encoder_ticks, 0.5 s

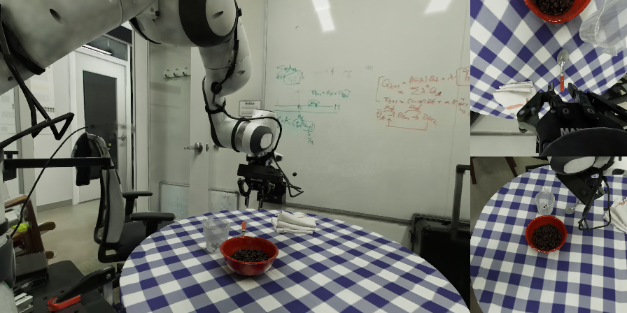R joints -7 49 17 -89 -5 145 -22, 728 130 119, 12 19 -98, -52 85 10, 41. Camera 19 -385 374, 76 65 -9, 65 -76 2
1970,2610,2246,1036,1986,3696,1796,41

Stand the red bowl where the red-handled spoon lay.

1839,2516,2302,868,2077,3710,1759,40
